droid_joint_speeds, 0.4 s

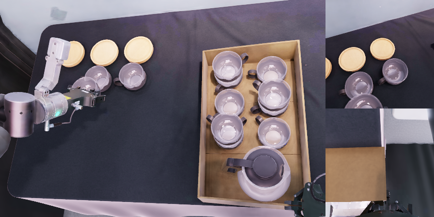R joints 47 70 -83 -119 -147 -16 -32, 247 -72 83, -1 71 -71, -100 -2 0, 3. L joints -74 75 97 -84 -80 27 -10, 489 436 104, 56 -18 -81, -29 -96 1, 5. Camera 160 -1 875, 34 28 -90, 13 -96 -25

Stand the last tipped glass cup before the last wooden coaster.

[0.00, 0.00, 0.00, 0.00, 0.00, 0.00, 0.00, 1.00, 0.09, -0.51, -0.25, 1.26, 0.20, 0.12, -0.55, 1.00]
